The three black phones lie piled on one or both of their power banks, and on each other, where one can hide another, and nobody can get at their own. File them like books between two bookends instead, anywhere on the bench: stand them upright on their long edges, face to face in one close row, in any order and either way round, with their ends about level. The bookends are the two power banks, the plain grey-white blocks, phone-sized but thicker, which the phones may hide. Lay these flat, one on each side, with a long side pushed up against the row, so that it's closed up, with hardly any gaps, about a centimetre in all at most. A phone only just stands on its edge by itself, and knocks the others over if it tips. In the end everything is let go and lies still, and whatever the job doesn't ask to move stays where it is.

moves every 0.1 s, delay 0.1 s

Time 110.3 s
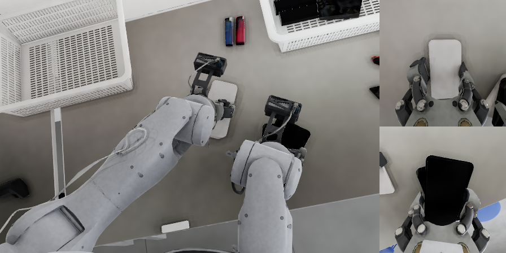C570 R514715301514593535593500464092e500664201 L480719336517587546594500467072e415648250

R500501500500500501460 L500499502500500500460
R500500500500500500460 L500500501500500500460
R500496500 L498495500
R500492501 L497490500e487501506
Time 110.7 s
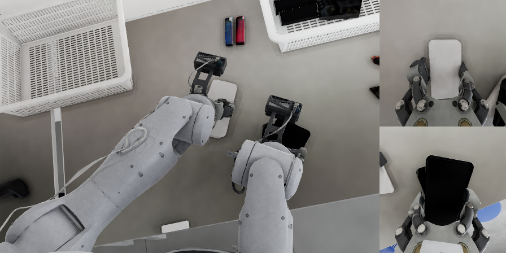C570 R514715301513593535593500464092e500664201 L479719336516587546594500467072e413648250

R498481503 L484483497e473508502
R496472505 L470478496502500501490
R491468509505499501490 L453482492501497500490
R487468512509498501490 L443488486500496500490
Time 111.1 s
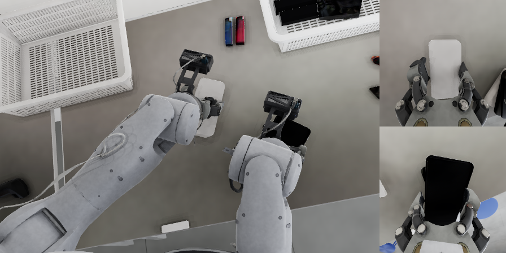C570 R513706302513592536593501464092e499663201 L468711333515587547595500469072e401652248

R482470512515496502490 L435496485500495500490
R479473513521495504490 L435501485501495500490
R477477511523494506490 L445510486500496500490
R477479510523494506490 L456517488
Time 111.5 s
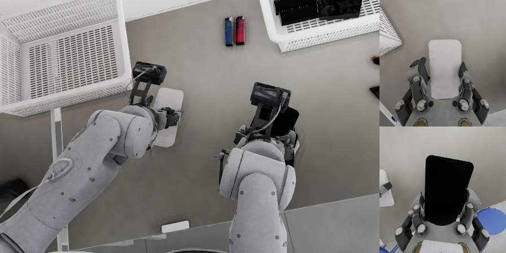C570 R505694309505579562595515473092e498662194 L442712328512587548597501475072e384657239

R477481510521494507490 L475519493
R476483511519494508490e509495479 L487518496500499500490
R476484513516494509490e510498488 L497512498
R475485513514492509490 L499507499
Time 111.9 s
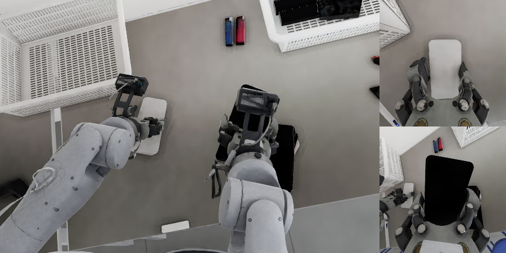C570 R494686314491557581594532488092e500660185 L435719326511587548597501476072e378657234

R475485514511492510490 L501502500500500499514
R476486515507491510490 L501500500500500499513
R476484517504489510490 L501496500500500500511
R476483518503488509490 L501492499
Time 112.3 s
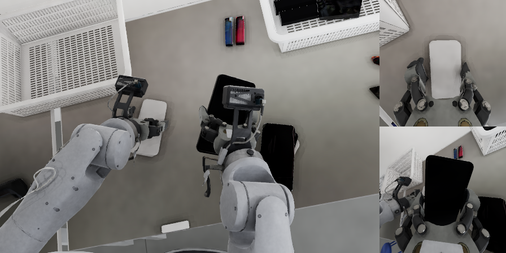C570 R483681320470546584588547506092e502661189 L436718326512587548597500476083e378657234

R476483519501487509490 L501478498501499498500
R475484519498485508490 L501466498502499496500
R475484520497483506490 L502457493506499488489
R475483521497482506490 L502452489510498481489
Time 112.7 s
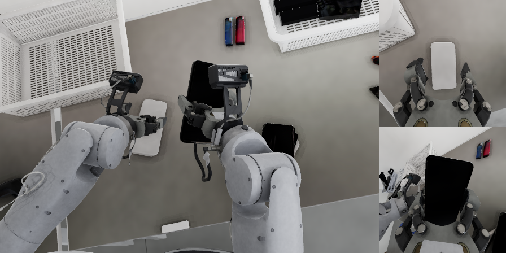C570 R471677326447544573578558523092e504664202 L437705326519583552597493477080e375657229

R476484522497486504490 L501453482512497477479e486503445
R476485522498489503490 L502455478514496474485e492500436
R472486520500494502490 L503457474514496472478
R471486520 L503459473513496473485
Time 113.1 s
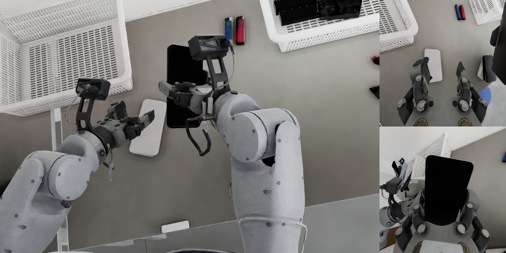C570 R461673333434544561572562532092e504664218 L440684319544557569589462475055e371657209

R471488517 L505463476512496475478
R473489516 L509466480511496475484
R481492511 L509477487508497482488
R488492507e502498511 L507488494505498488495
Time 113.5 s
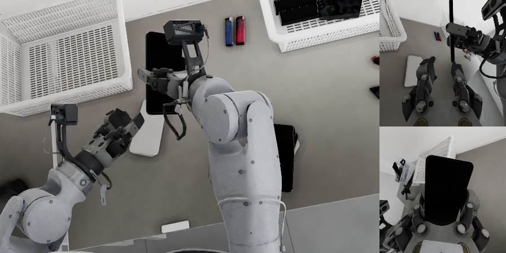C570 R451670339434544561571562533092e501663224 L443669312554527579574439470032e372653192

R495495504e505499507 L505495497502500494500
R499497502 L502502498
R500498501 L501502499
R500497501 L500502499
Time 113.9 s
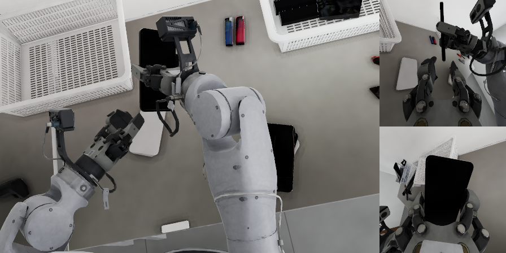C570 R450669340434543561571562533092e502663226 L444667311556523580571436469031e373653189

R500497501 L500502499
R500497501 L501502499
R500498501
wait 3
L503501503
L505502507
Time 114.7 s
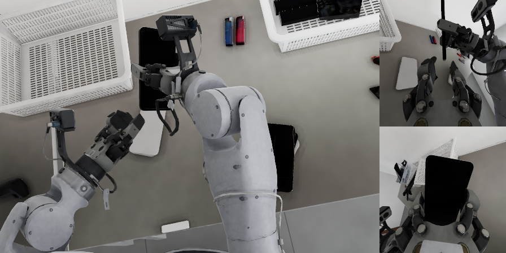C570 R450669340434543561571562533092e502663226 L444668311556523580570436470031e374654190

L509502515
L512504521
L513503521
L512503519
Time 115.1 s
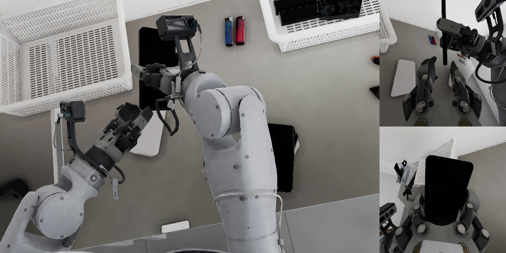C570 R450669340434543561571562533092e502663226 L449670318556524580570436470031e377656195

Re506500502 L508501512
Re506500503 L504500507
L501499504500499500469
L500499503500499500469
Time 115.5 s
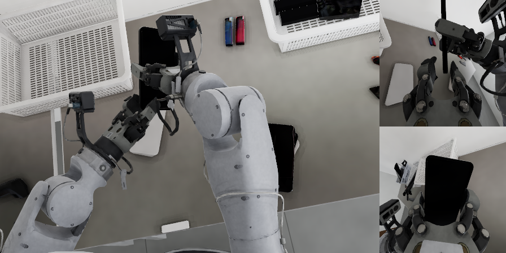C570 R450669340434543561571562533092e503663226 L451671321555524580571436470018e379658199

L500498501501500500482
L500498501501500500490
R500500500499499500516 L500498501501500500490
R499500500499499500516 L500498501500500500490
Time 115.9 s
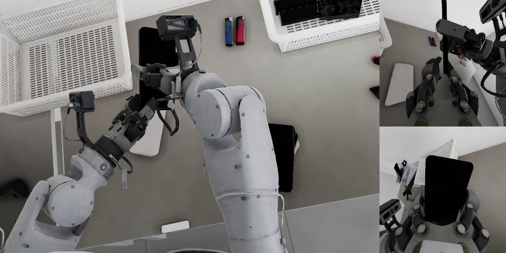C570 R450669340434543561571562533092e503663226 L451671321555524580571436470011e380658199

R502498499500500500514 L500498501
R505497497 L499498502
R516492492500502499500 L499499501500500501490
R526488488500504497500 L498501499500500503490
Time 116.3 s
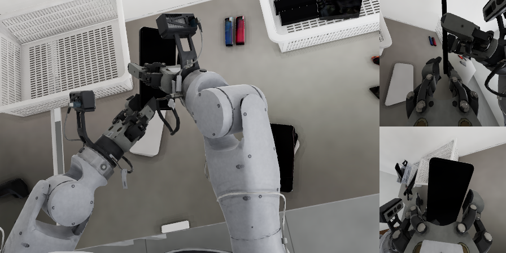C570 R452666339434543562571562533106e504663224 L451671321555524580571436470011e379658199

R538491479501508493500 L498505492496500510490
R546495473501511490500 L499508484493500516490
R550507466500511488495 L500509478492500521490
R551514463500512487495 L498512475490500525490
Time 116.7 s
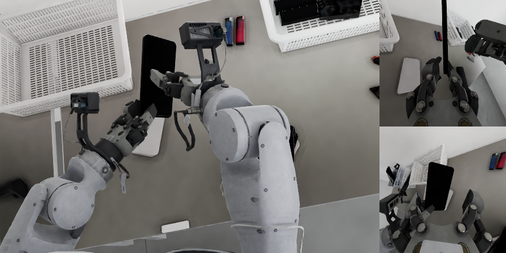C570 R470663330450549571583551523105e510665213 L449676315546544577584452477011e377658201

R550523461497511486494 L498514478490501526490
R548527461494509485500 L496515482490501526490
R547532462491507484495 L494522486490501525490
R545534463489506484500 L494526491491501523490
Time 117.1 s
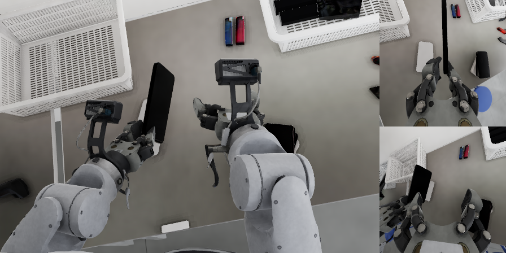C570 R490673315472562573594533508099e517664197 L446684307524570568597484482011e376659208

R543538465486506484500 L493532494494500516490e511503509
R542541466483506485500 L494533496496500510490e510502497
R536542470482506486495 L494528496497500505490
R532542474482505486495 L495519498
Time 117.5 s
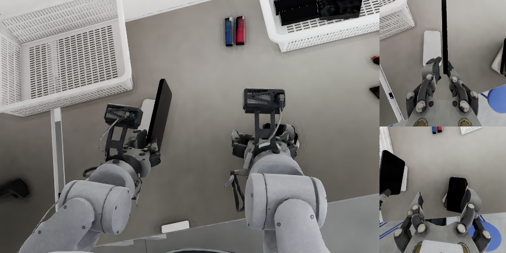C570 R507689302494580559599512494096e524662191 L443697305512577563598500481011e378659212

R520533482486503491500e514499506 L497509499
R513523490491503494500e511500507 L497504498
R508512496496501496500 L498501499
R502504499 L498501499
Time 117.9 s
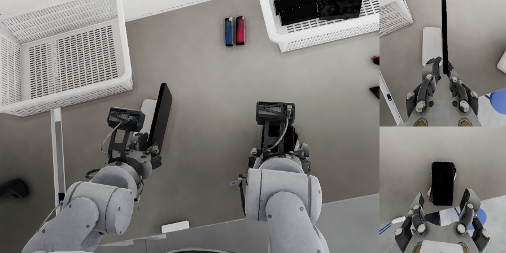C570 R513699296505588547599500489093e527661192 L443698305512577563598500481011e378659212

hold
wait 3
R501507502497500500500 L500504500
R501512505496500501500 L500508500
R501520510494500501500 L500515500
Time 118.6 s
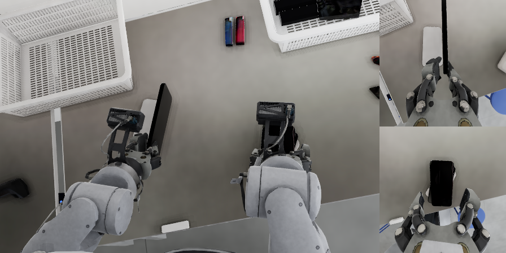C570 R514701297505589545599500489093e527662195 L443700305512577563598500481011e378659211

R501528512493500501500 L500520500
R500527510495500501500 L500518499
R499524506497500501500 L500514499
R498516503e504500505 L501508499
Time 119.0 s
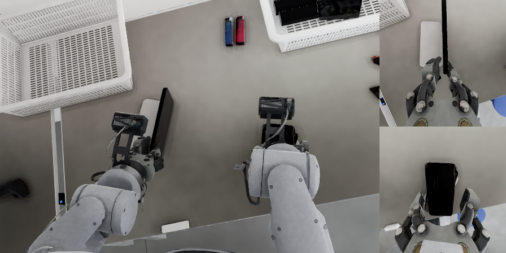C570 R515712301504592538599500489093e527663200 L442706305512577563598500481011e378659210

R498509501e506499503 L500505499
R501503501500500499460 L500505498499500500514
R501501500500500500460 L500504498499500500508
R500500500500500500460 L500502497499500500506
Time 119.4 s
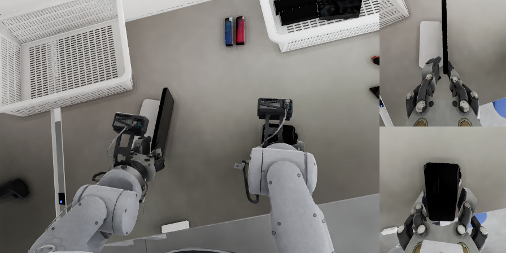C570 R514714301503593537599501489076e528663201 L442707305512577563598500482019e378659210

R501501500500501500460 L500499496
R501501500500501500460 L499491490
R501501500500500500460e508498502 L498485485
R500496500e511498503 L498479481500501496500
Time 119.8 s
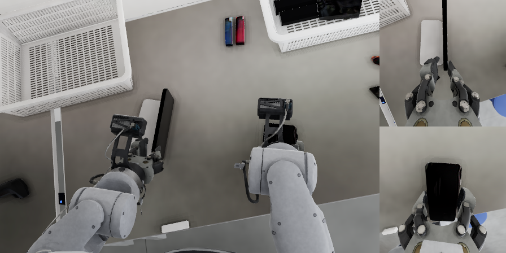C570 R514714301503593538599501489076e528663201 L442703302511577563598500482019e376658207

R500492500 L498476480500501491500e487493475
R496479503 L496476486502502483500e480488467
R493468506 L494476492503503475500
R486460513504500501490 L489478500503503473500
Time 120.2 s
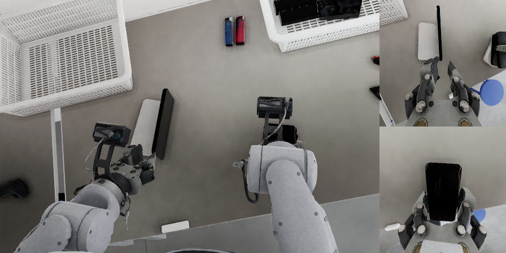C570 R513708301504593536599500489076e534661205 L442692297533569564594476477019e370655198

R480458516505499502490e551482537 L488479507503503472500
R472460519507498503490e559476545 L488481513503502471506
R482463522508495498490 L487484518503502471506
R471467523509496501490 L489488521503502471506
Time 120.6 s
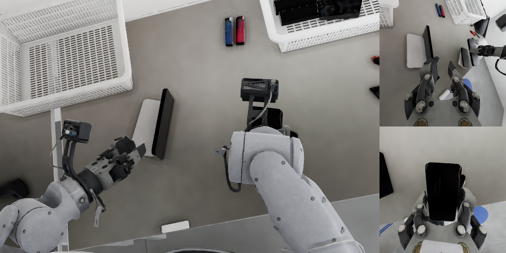C570 R503693307500590543599505491076e544657218 L441681301564542564572439469023e364651191

R467469523509497502490 L490489523503502471500
R463472523508497503490 L495489524503503471500
R462473524508497503490 L497490526503503471500
R461475525508497504490 L501493523502502476500
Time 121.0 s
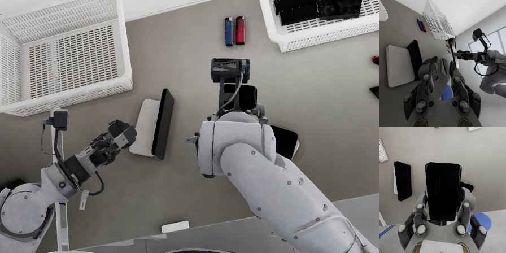C570 R490682317496585553600508495076e542656229 L439674310579506561537416461025e366653196

R459477524508497504490e467508518 L504496520502502480500
R459478524508497504490e462509515 L505498511501501488500
R456480523508497505490 L503502506500500495500e510504507
R457481524508498504490 L502501502
